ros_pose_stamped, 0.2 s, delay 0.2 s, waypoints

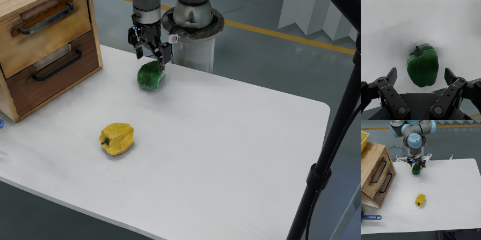R 342 216 88, 0 -1 -100, 19 -98 0, 88. Camera 895 1075 929, -42 -54 -73, -79 61 0
pose: {position: {x: 0.3422, y: 0.2156, z: 0.0877}, orientation: {x: 0.996, y: 0.094, z: -0.002, w: 0.002}}
gripper: {position: 0.0884}

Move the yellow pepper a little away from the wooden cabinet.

pose: {position: {x: 0.3589, y: 0.2300, z: 0.0944}, orientation: {x: 0.995, y: 0.095, z: 0.001, w: -0.001}}
gripper: {position: 0.0887}
